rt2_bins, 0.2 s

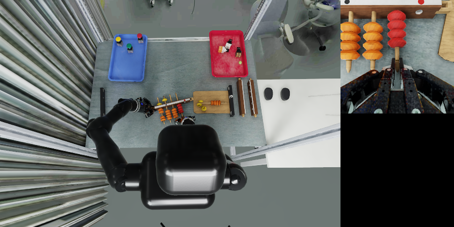R 358 -47 19, 48 13 -87, 25 -97 0, 10. L 420 143 15, 17 -60 -78, 96 26 0, 21. Camera 8 14 1247, 30 2 -96, 1 -100 -2

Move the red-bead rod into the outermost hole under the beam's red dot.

0 120 126 130 126 133 128 255 128 128 128 128 128 128 255
